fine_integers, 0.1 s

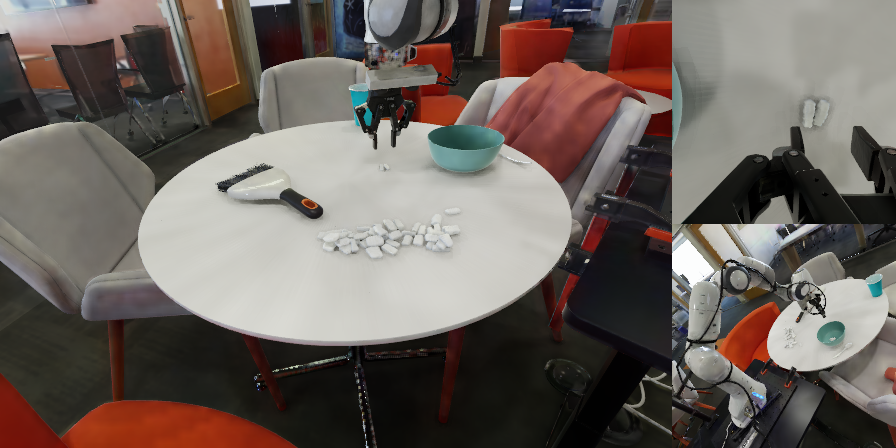R 662 -19 66, 0 0 -100, 62 78 0, 41. Camera 184 625 371, 60 -58 -55, -73 -68 -7
66170,-1931,6603,-10379,-29629,12,4066

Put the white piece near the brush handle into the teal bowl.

65986,-1804,5057,-10772,-29503,4,3988
